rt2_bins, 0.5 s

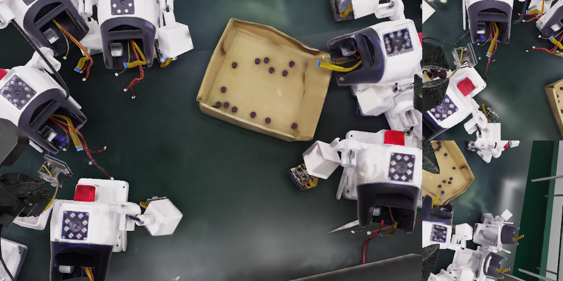R 378 -329 356, 78 22 -58, 28 -96 1, 95. L 294 309 246, 17 -22 -96, -77 -64 1, 11. Camera 169 44 996, 21 -4 -98, -16 -99 0

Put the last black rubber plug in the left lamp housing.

0 128 128 128 128 128 128 0 122 141 128 128 128 125 236
